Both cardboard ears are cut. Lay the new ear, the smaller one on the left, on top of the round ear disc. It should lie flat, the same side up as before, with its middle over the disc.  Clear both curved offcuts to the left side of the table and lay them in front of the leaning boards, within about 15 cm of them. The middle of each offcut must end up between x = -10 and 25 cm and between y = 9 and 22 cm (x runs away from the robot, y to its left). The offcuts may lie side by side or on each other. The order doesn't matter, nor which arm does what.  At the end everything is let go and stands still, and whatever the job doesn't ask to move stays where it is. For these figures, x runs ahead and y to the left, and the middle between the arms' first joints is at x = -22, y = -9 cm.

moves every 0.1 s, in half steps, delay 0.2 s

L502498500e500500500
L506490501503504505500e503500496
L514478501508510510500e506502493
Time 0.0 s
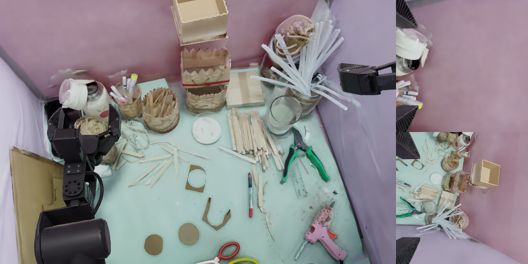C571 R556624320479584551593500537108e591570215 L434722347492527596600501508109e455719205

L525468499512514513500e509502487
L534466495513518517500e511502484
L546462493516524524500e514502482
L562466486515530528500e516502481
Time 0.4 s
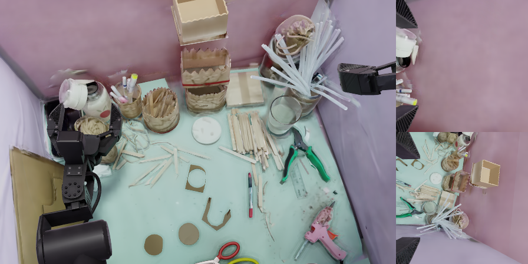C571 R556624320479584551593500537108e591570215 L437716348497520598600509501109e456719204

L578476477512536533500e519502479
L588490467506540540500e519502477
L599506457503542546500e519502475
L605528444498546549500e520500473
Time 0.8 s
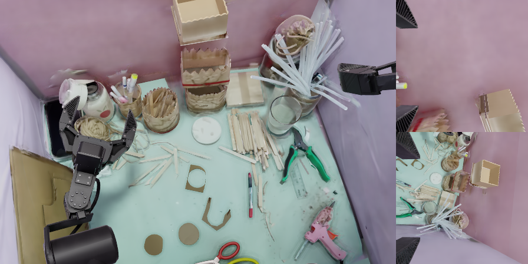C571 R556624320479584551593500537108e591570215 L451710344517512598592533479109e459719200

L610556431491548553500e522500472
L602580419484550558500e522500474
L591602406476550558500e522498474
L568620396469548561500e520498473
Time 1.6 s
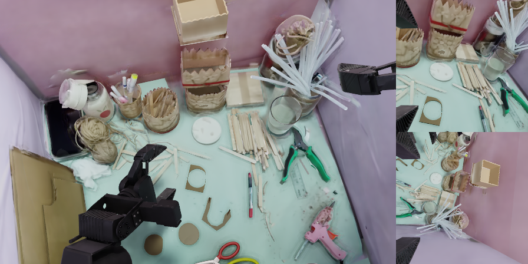C571 R556624320479584551593500537108e591570215 L484742310546566560510563423109e467719190

L466590379461530551500e517496479
L457572389464524546500e516496483
L454554405467518540500e513496484
L459538422473514531500e511496488
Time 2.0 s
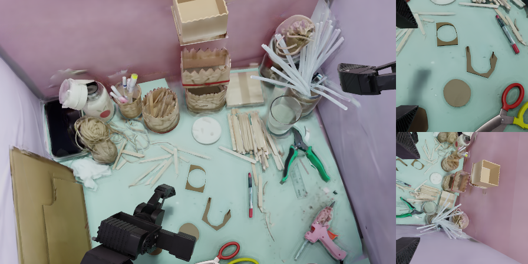C571 R556624320479584551593500537108e591570215 L479764285524593527469534411109e470718186

L470522445481512523500e508498491
L481512465489506514500e505498495
L493504486495502505500e503500496
L499502496
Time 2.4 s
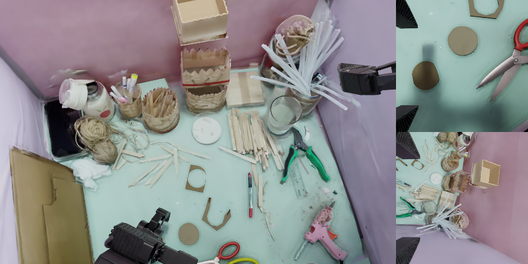C571 R556624320479584551593500537108e591570215 L471771271505599509456511411109e472717184

hold
hold
hold
L501514496496500501460
L500528492491500504460
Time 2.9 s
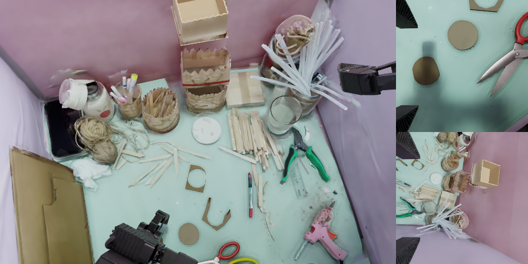C571 R556624320479584551593500537108e591570215 L470771270504600508455509411109e472717184

L502530492491500504460e465500499
L503524496493500503474e454500497
L500518498495502503489
L504512499
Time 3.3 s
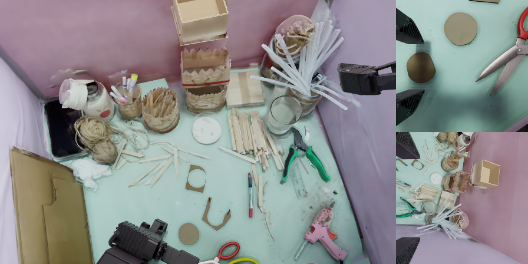C571 R556624320479584551593500537108e591570215 L470776268502600503456503410069e469718185

L500508500498500502500e463498501
L500508500e451496500
L500506500500502502477
L504502499500502500477
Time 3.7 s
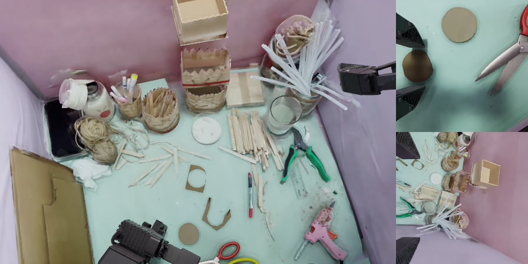C571 R556624320479584551593500537108e591570215 L470778268501600500456501410062e464717185

L502500500500500500483
L502500500500500500490
L502502500500500500490
L500502500500500500490
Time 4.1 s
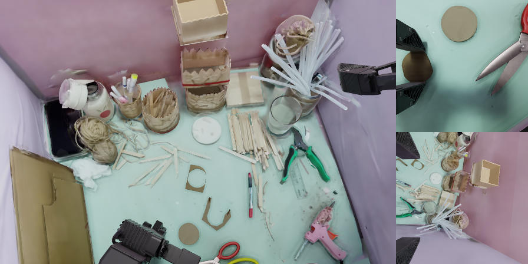C571 R556624320479584551593500537108e591570215 L470779268500600500455500411050e460717185

L500474500502500498490
L500448500505500497490
L498460502e475496495
L496488499e476496497
hold
L504498503
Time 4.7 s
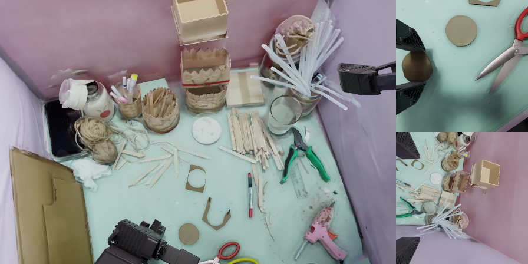C571 R556624320479584551593500537108e591570215 L470772268502600502456502410050e458717184

hold
hold
hold
hold
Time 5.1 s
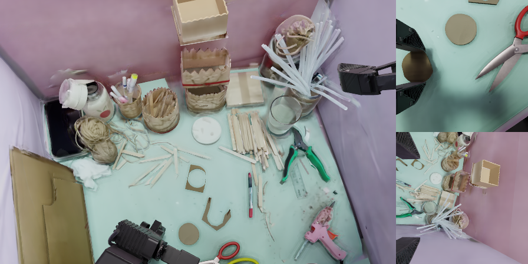C571 R556624320479584551593500537108e591570215 L470772268501600502455502411050e460717185

L529500508502510498490e518504510
L590500527507530495490e561512529
L642494543510544492490e594516548
L626488540510538492490e583510546
L561490521505518497490e538504524
L512500502
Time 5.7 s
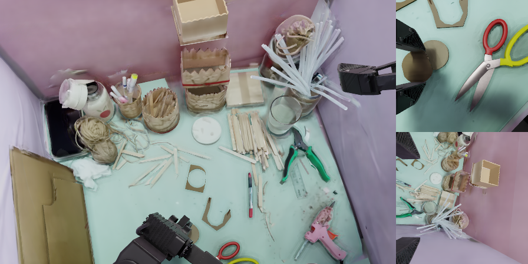C571 R556624320479584551593500537108e591570215 L488771274505600507438509422050e468719189

L498504498
L498504498
L498502498
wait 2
L499514496495500503490
L497528493490500508490
L499528494490500508490e470504518
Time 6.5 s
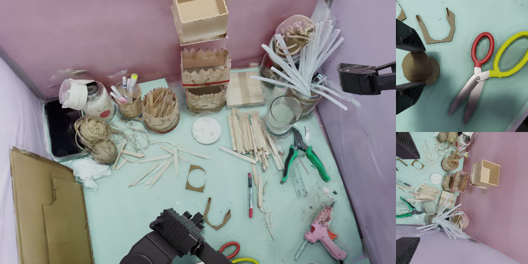C571 R556624320479584551593500537108e591570215 L493771275506600507434509426050e472719192

L502520498493500507490e460504518
L498514500495502505490
L502508500
L500504500498500502514e478500508
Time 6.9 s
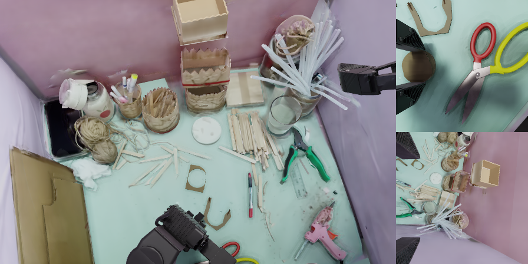C571 R556624320479584551593500537108e591570215 L492776274501600501434501425050e468719194

L500502500500500502514e478500506
L500500500500502500511
L502500500500502498505
hold
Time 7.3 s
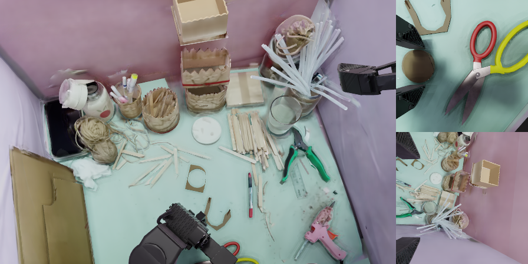C571 R556624320479584551593500537108e591570215 L492777274500600500434500425060e465719196

hold
hold
L500474500507500493500
L502448500515500487500
L500460500510500492500
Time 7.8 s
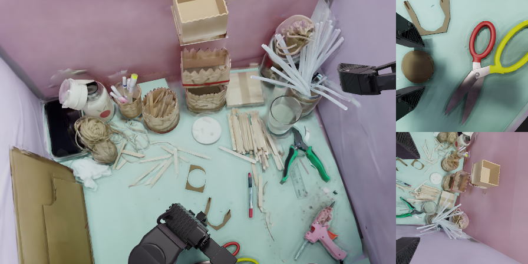C571 R556624320479584551593500537108e591570215 L493776275501600501433501425063e465719195

L498488498e476498497
Le477498501
hold
L504496501
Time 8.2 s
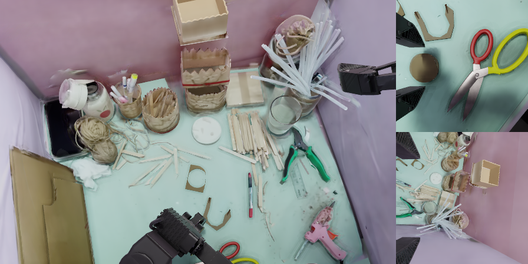C571 R556624320479584551593500537108e591570215 L492771274505600506434508425063e462719193

L504496501
L502498500
hold
hold
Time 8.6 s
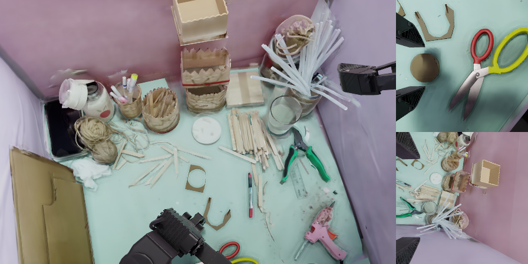C571 R556624320479584551593500537108e591570215 L493770274506600506434508426063e462719194

L517504508500494500500e515502507
L556512528498484502500e551506529
L592512541495480503500e578506547
L585504536496486501500e569502543
L544500515e532500521
L508502502
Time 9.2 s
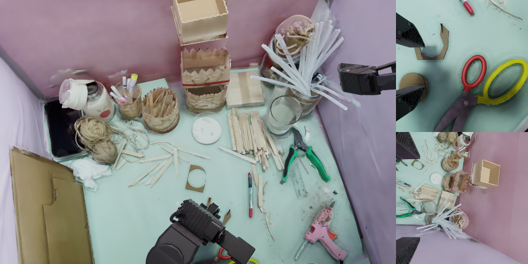C571 R556624320479584551593500537108e591570215 L504772280503600505442506419063e470720198

L498504498
L498504500
L498502500
hold
hold
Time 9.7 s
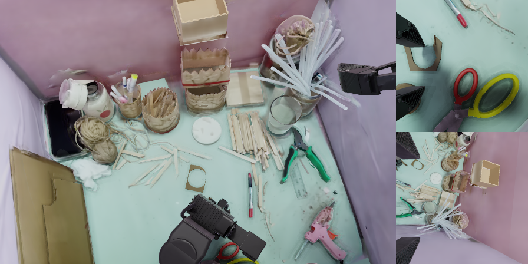C571 R556624320479584551593500537108e591570215 L507772282504600504443506418063e473720200

hold
L498512498498500502460
L498524498495500503460
L500524498495500503468e472502519
L502518500497500504486e463502523
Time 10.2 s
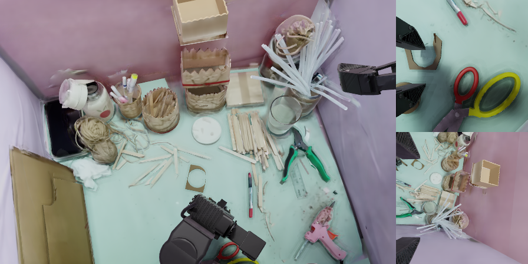C571 R556624320479584551593500537108e591570215 L507773281502600503443504418046e473720201

L498514502499502504495
L502510500
L502508500498500500500e472498519
L502506500e463498523
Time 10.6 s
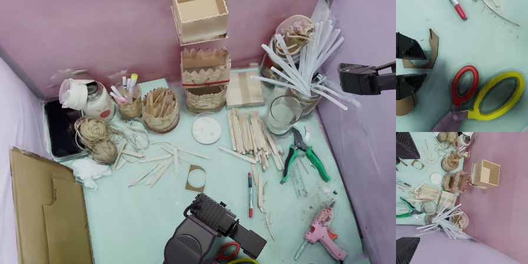C571 R556624320479584551593500537108e591570215 L507777281500600501443501418023e468720204

L497502504500502502477
L500502502500502502477
L500502500500500500485
L500502498500500500493
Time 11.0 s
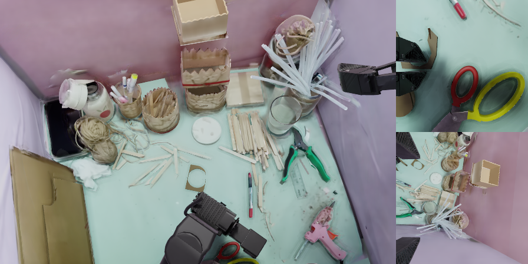C571 R556624320479584551593500537108e591570215 L507778281500600500443500418012e464719207

L500502500500500500493
L500502500500500500493
L500476500505500497493
L502450500509500494493
L502460500507500493493e474498497
L500486500e479498504
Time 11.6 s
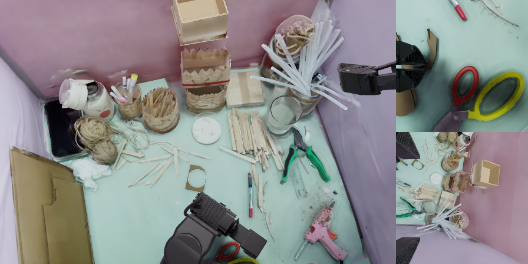C571 R556624320479584551593500537108e591570215 L507775281501600502443502418008e463719206

hold
L502496502
L502496500
L502496500
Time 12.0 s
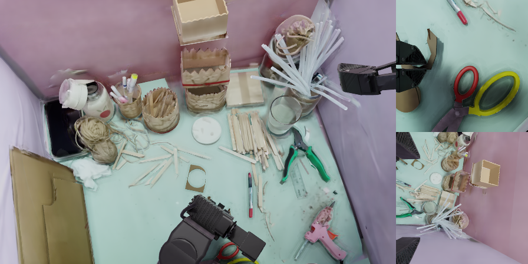C571 R556624320479584551593500537108e591570215 L507772281503600504443504418008e460719206

hold
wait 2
L490498508500494500493e504500501
L464492527502476498493e509502498
L422488549504452499493e516502493
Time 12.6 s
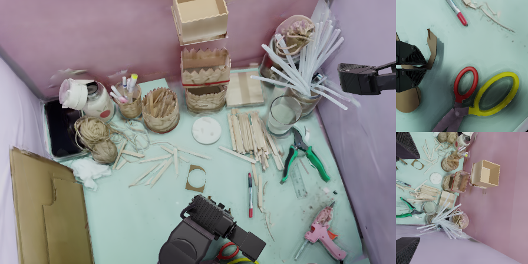C571 R556624320479584551593500537108e591570215 L507772281503600504443505418008e461719205

L384488556503434496493e521502488
L354492546503422496493e526502485
L332498523500416498493e526502481
L329506496498418498493e525502479
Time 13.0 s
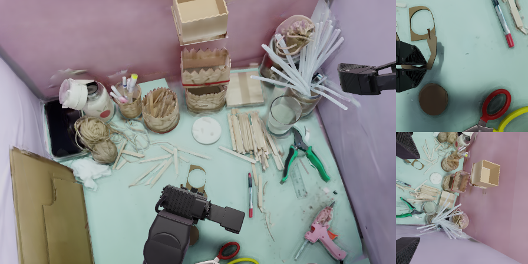C571 R556624320479584551593500537108e591570215 L489769291502600508475508403008e463719204

L344510474498424500493e523500478
L375512462498440502493e518500481
L425510468498464502493e513500486
L467506483498484500493e505500495
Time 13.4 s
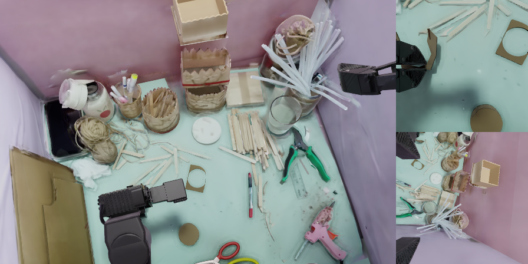C571 R556624320479584551593500537108e591570215 L458770290498600508529508405008e468720201

L493502494
hold
hold
hold
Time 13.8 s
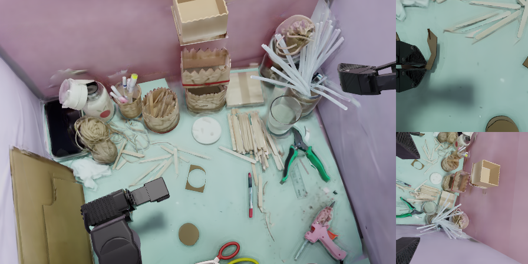C571 R556624320479584551593500537108e591570215 L451771287497600507539508408008e469720200

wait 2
L500514498496500499493
L500528498491500496493
L500528500491500496493e462500515
L497520504493500496493e451498512
L498514502
L500510502
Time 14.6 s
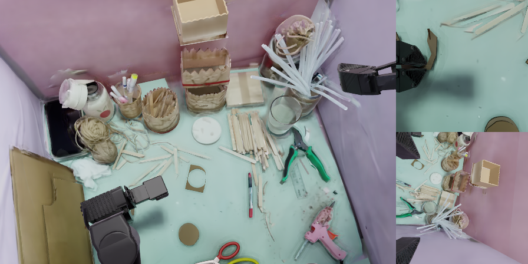C571 R556624320479584551593500537108e591570215 L451775287500600502540502409008e466720201

L502506502498502500514e477498503
L500502502498502500514e475498503
L498498502500502502511
L502500500500500502505
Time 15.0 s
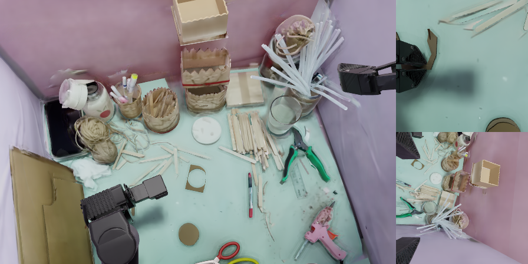C571 R556624320479584551593500537108e591570215 L451777287501600500540500408012e461719202

hold
hold
hold
L500474502509500504540
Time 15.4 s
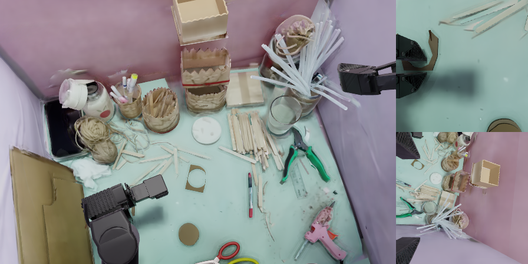C571 R556624320479584551593500537108e591570215 L451777287500600500540500408020e460719202

L498448502519500508540
L500462500513500505536e477496475
L500488498504500501518e475496491
L498498500500502502508
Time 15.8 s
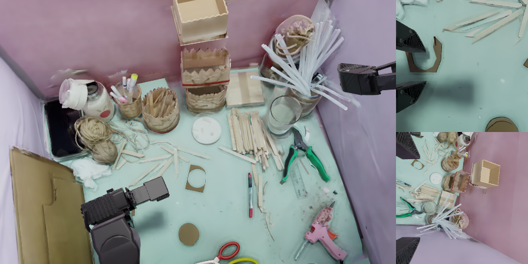C571 R556624320479584551593500537108e591570215 L451771287497600507540507409052e460719199

hold
hold
hold
hold
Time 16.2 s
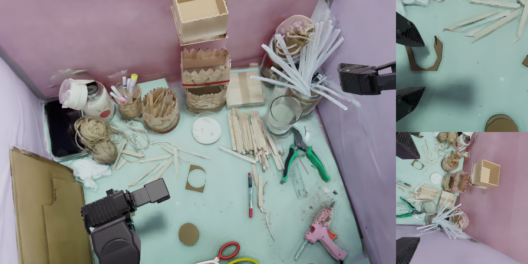C571 R556624320479584551593500537108e591570215 L451771287497600507539508408065e458719199

L527504516500510498500e505502515
L600514551495534495500e522504553
L681518584491562492500e539500600
L720506594493578496500e548492622
L694494579495576503500e544484613
L627490549499554504500e531484578
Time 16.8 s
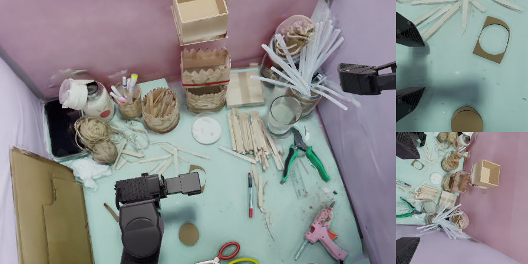C571 R556624320479584551593500537108e591570215 L475773298502600504511503401065e462719210

L550494523502522502500e511492535
L509500504
hold
hold
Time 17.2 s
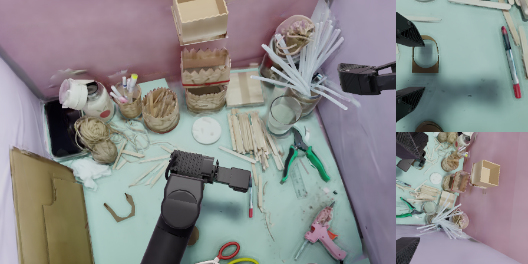C571 R556624320479584551593500537108e591570215 L496772306501600502480503402065e467717224

hold
L501514496498500502461
L501524494496500501461
L501526494496500501469e476496509
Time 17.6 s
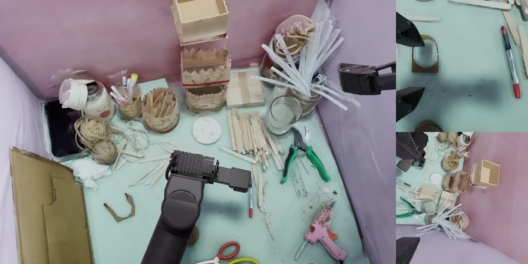C571 R556624320479584551593500537108e591570215 L496772306501600502480502402061e467717224

L503518496498502500487e467494512
L496514499
L498510500
L500508500e475494513
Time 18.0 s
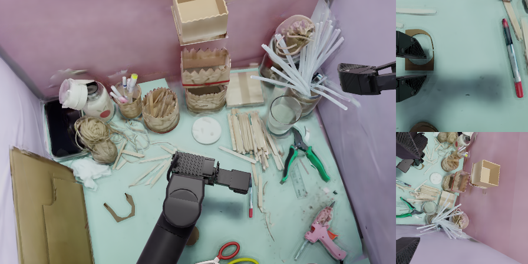C571 R556624320479584551593500537108e591570215 L497776305500600500480500402027e463716226

L500508500e468490518
L495504503500500502473
L498500502500500502473
L500500500500500500482
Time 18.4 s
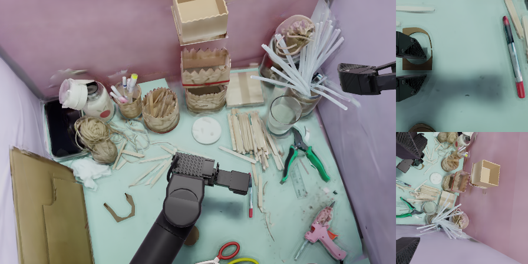C571 R556624320479584551593500537108e591570215 L497778305501600500480500402023e460715227

L500502500500500500489
L500502500500500500489
L500500500500500500489
L500474500
L500448500
L501458504
